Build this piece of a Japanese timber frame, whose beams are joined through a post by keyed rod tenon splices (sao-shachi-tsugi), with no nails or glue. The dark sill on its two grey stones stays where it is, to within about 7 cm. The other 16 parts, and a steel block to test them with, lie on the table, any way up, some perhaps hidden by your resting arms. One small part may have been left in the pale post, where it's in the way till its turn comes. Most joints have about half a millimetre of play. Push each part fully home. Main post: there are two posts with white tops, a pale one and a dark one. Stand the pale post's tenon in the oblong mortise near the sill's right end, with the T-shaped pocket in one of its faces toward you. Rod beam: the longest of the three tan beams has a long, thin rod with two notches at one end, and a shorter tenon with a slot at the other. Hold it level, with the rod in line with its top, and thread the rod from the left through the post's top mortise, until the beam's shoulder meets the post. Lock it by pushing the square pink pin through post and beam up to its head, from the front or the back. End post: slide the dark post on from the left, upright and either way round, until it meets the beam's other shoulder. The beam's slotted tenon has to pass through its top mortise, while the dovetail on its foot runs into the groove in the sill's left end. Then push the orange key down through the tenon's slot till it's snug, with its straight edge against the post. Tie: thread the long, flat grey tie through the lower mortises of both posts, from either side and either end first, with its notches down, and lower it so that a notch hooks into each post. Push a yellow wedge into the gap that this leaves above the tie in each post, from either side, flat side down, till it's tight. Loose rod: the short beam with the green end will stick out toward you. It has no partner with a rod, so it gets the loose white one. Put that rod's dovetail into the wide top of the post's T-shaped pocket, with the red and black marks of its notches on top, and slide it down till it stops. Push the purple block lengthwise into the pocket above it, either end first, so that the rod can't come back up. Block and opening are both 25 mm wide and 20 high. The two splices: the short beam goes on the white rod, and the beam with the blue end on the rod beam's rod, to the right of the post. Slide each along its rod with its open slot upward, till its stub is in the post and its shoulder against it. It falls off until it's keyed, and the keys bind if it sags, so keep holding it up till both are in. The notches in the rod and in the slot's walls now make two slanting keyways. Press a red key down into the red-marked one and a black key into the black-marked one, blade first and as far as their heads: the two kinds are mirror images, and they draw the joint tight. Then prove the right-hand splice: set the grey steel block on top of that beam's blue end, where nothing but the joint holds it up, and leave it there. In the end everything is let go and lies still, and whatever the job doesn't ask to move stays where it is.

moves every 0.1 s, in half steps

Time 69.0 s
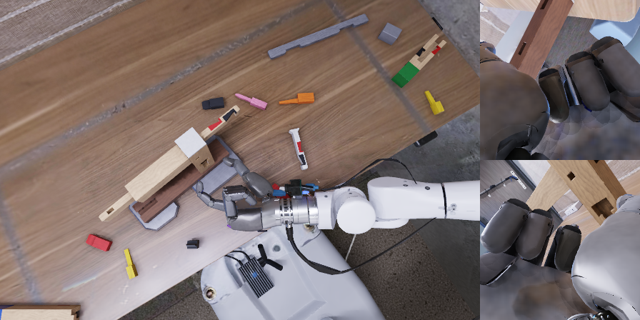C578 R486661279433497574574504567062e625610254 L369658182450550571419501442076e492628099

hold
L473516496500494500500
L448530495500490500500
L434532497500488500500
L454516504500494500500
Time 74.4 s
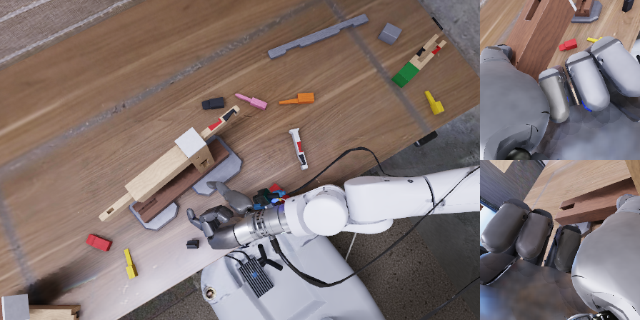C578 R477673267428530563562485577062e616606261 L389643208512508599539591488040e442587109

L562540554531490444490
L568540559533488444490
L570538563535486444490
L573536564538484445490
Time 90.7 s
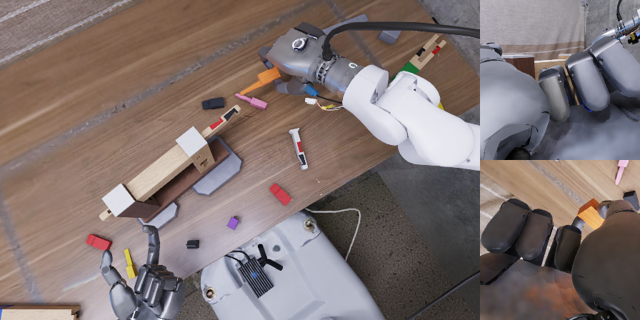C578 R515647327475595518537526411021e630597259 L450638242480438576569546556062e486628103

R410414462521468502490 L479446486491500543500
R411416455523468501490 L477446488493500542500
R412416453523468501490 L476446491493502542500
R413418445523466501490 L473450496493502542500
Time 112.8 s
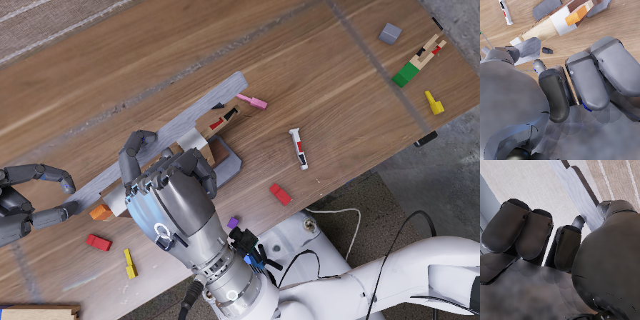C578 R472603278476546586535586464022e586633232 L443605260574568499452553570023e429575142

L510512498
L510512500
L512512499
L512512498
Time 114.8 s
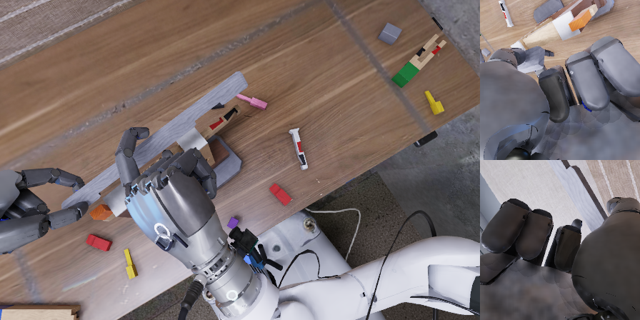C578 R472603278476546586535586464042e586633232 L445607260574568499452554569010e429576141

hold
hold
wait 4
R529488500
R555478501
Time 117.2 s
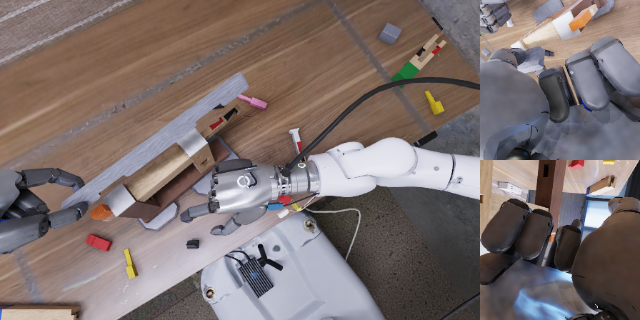C578 R482650251440562449580545460043e622611255 L445607260574568499452554569010e429576141

R500566490471472500500
R499550496480482500500
R500530498488488501500
R499524496492490500500
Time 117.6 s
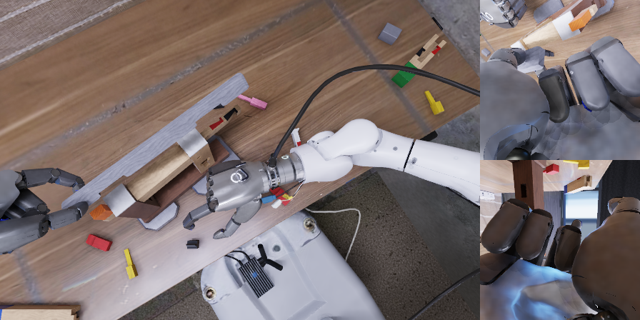C578 R482659249447553434585541466043e607614258 L445607260574568499452554569010e429576141

R500512500496496499500
R500506500
hold
hold
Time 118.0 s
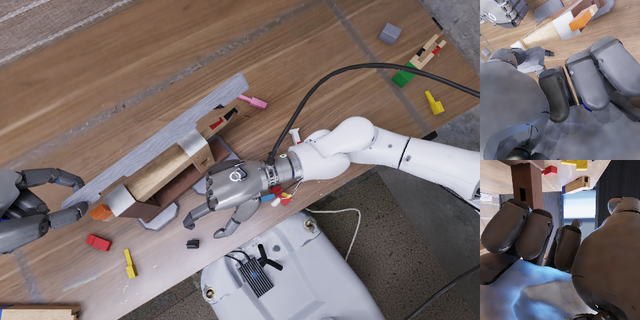C578 R482660249448553433585540466043e605614258 L445607260574568499452554569010e429577142

hold
L467524509501500504493
L434546518504500509493
L413564522502496512493
L410568521502496512493
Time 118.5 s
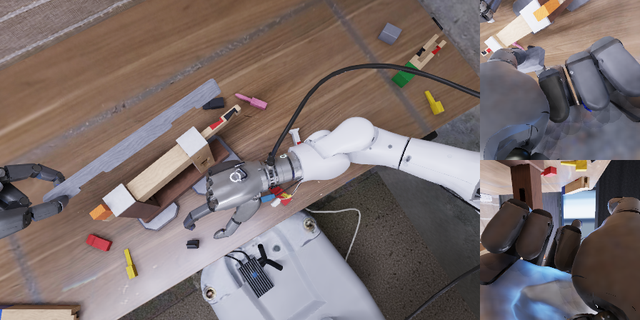C578 R482660249448553432585540466043e605614258 L432616263568573501448548571010e429579143

L408564517507496513493
L405560514511494514493
L403552496521490514493
L406544479530488514493
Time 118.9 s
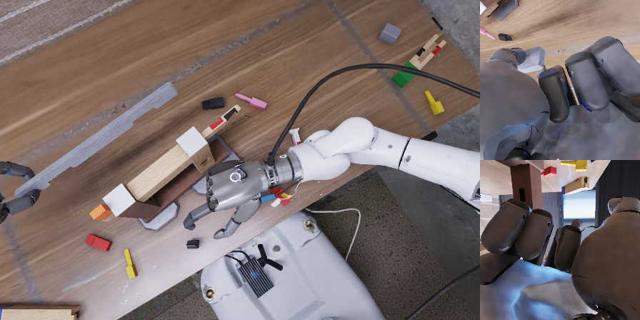C578 R482660249448553432585540466043e605614258 L414625266560579514441532574010e430582142

L408552450526486515493
L414562432522486516493
L420574429515490515493e518526447
L419580433509492514493e515536476
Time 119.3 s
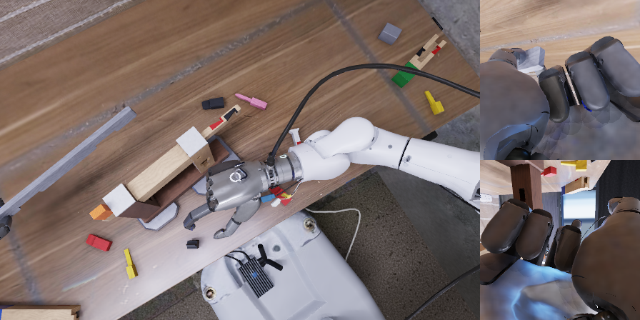C578 R482660249448553432585540466043e605614258 L397636255549582530433513573010e433585131

L424580440508494511493
L430578441506496511493
L441582435504498509493
L454584428504498507493
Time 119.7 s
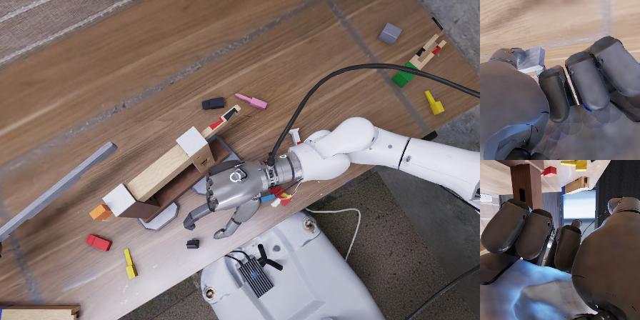C578 R482660249448553432585540466043e605614258 L385650243541584535431503573010e435591131

L468580417501500506493
L480574406499500506493
L491562398497500505493
L501558389497502505493
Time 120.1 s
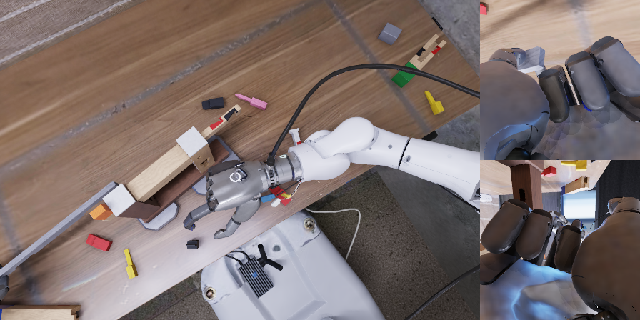C578 R482660249448553432585540466044e605614258 L382662226538585536432500573010e436594128

L511546408e514506458
L520538428496502503493
L522520457
L514512468
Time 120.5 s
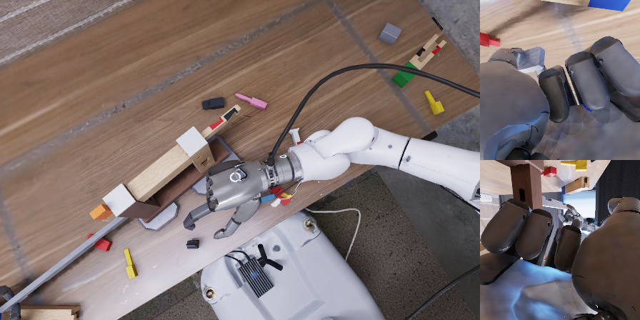C578 R482660249448553432585540466044e605614258 L385669214537587534433499574010e438594122

L507506484
L503500495
L500496502
L498496500
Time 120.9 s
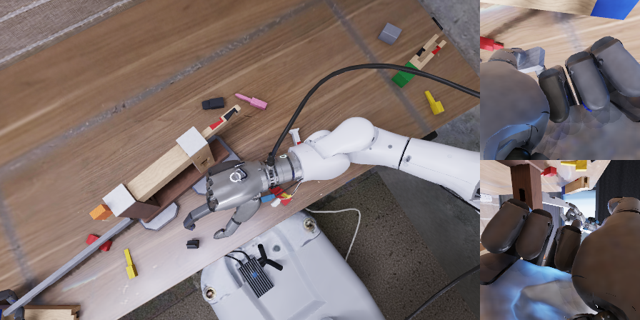C578 R482660249448553432585540466044e605614258 L386670212537587533433500574010e439594120

L496496501
L496496501
L498496500
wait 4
L505504503
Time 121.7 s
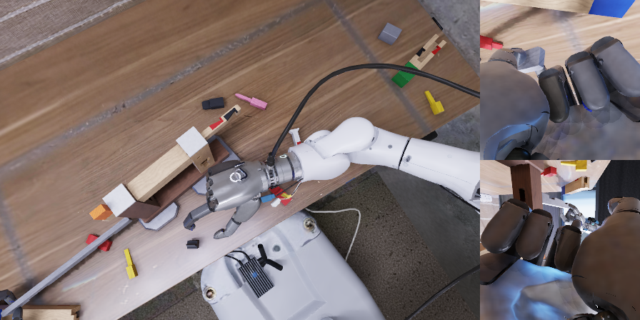C578 R482660249448553432585540466044e605614258 L386669212537587534433499574010e439593120

L508506507502498500493
L510506508504496499493
L511508506
L509506502
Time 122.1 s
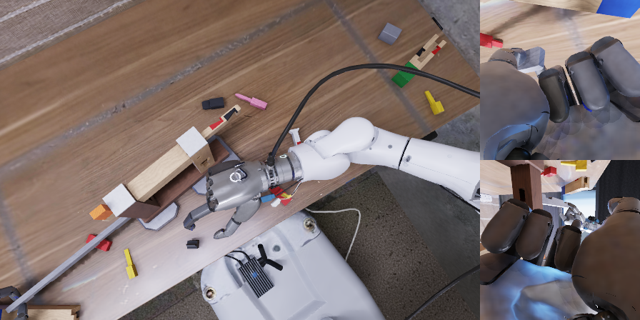C578 R482660249448553432585540466044e605614258 L387670214536586536432498573010e439594119

L504502499e506510499
Le504510499
hold
hold
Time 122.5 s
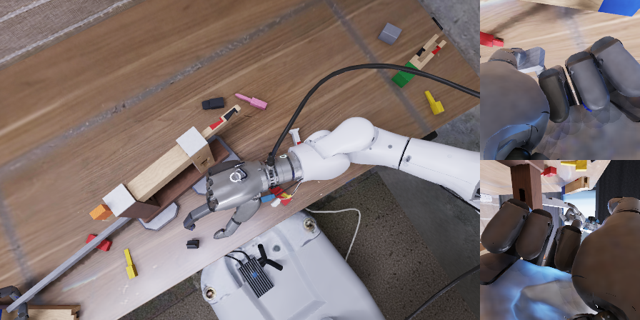C578 R482660249448553432585540466044e605614258 L388670214536586536432498573010e440594118

L500504498
hold
hold
hold
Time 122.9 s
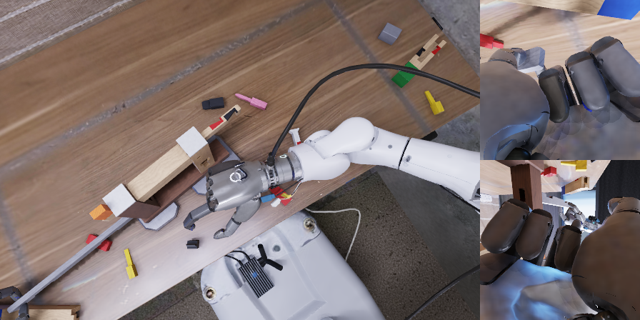C578 R482660249448553432585540466044e605614258 L388670214536586536432498573010e440595118

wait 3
L502498502504498499493
L505498503
L504502501
hold
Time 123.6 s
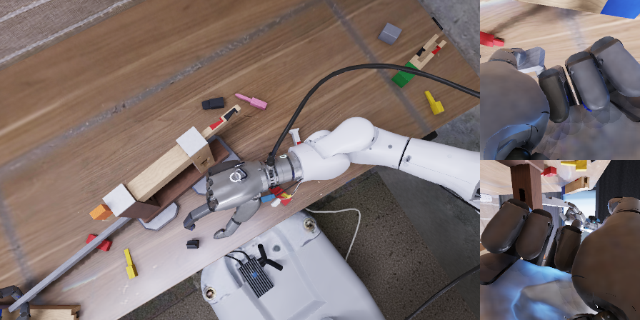C578 R482660249448553432585540466044e605614258 L388670214537585538431498572010e440595118

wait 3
L502500502
L503500504
L505500505
L505498503
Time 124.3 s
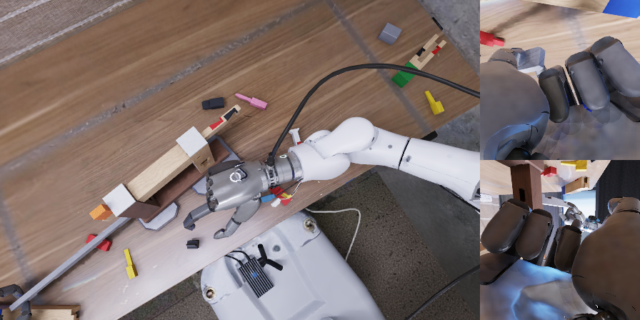C578 R482660249448553432585540466044e605614258 L389670215537585538431497572010e440595117

L507498503
L505500503
L505502503e509512494
L505500503e509514492
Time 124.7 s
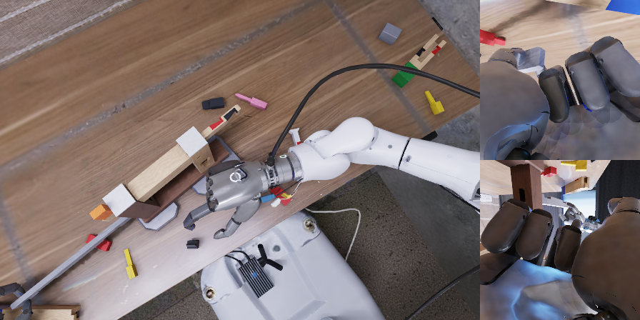C578 R482660249448553432585540466044e605614258 L389670216536585538431497572010e441595116

L509500506
L512500508
L514502507
L512500508
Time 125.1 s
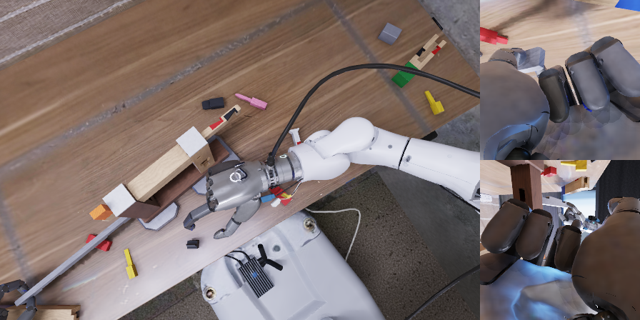C578 R482660249448553432585540466044e605614258 L391670217536585538431497572010e442596115

L512500510
L512500508e509510492
L512500508e511512492
L514502507
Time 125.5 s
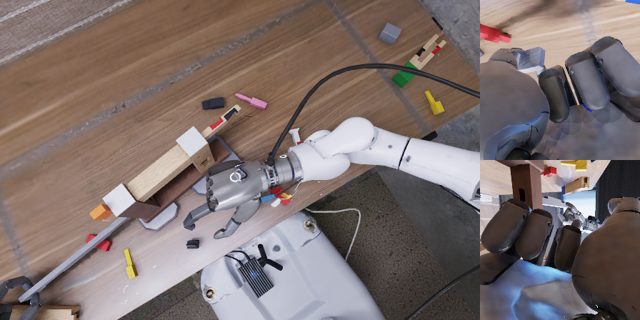C578 R482660249448553432585540466044e605614258 L393670219536585538431497572010e443597114

L514502507
L512502508
L512500508
L512500508
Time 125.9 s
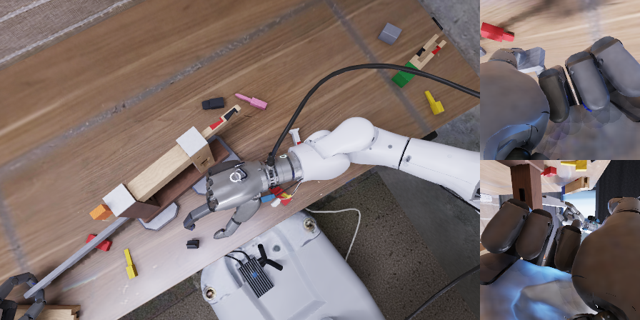C578 R482660249448553432585540466044e605614258 L395670221536585538431497572010e443597113

L512500508e509510492
L514502507e511512492
L514502507
L514502507
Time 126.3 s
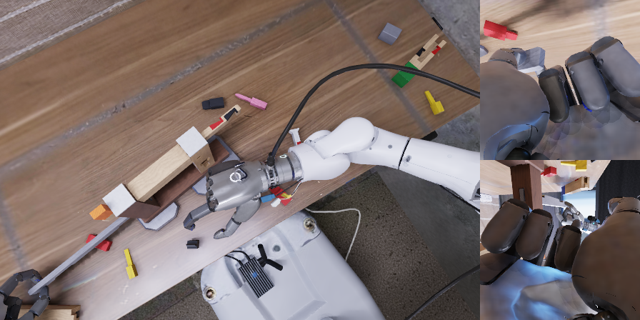C578 R482660249448553432585540466044e605614258 L397670222536585538431497572010e445598112

L514500509
L512500510
L512502508
L512502508
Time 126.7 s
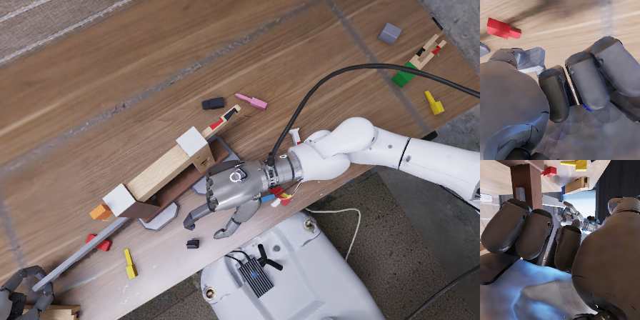C578 R482660249448553432585540466044e605614258 L399670224536585538431497572010e445598111

L512502508
L514500507e509512494
L514500509e509512494
L514502507
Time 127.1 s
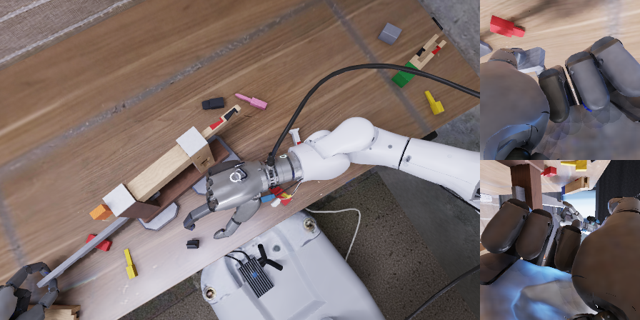C578 R482660249448553432585540466044e605614258 L401670226536585538431497572010e446600111

L514502507
L514502509
L512502510
L512502508
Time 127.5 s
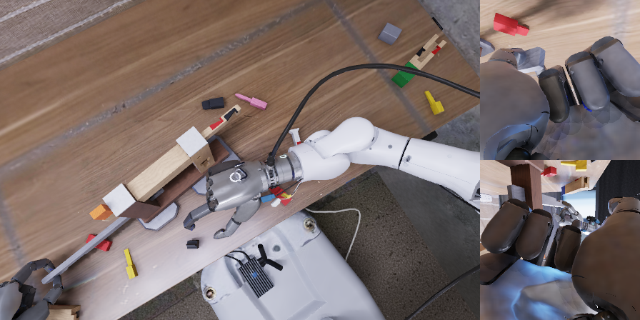C578 R482660249448553432585540466044e605614258 L403670227536585538431497572010e446600110

L514502507
L514502507
L514502507
L514502509
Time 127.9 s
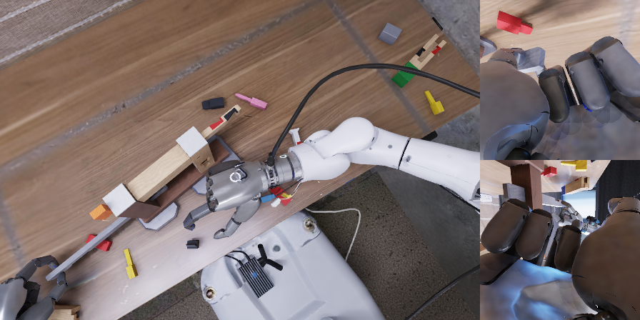C578 R482660249448553432585540466044e605614258 L405670229536585538431497572010e446600110

L514502509
L514502509
L514502509
L514502507
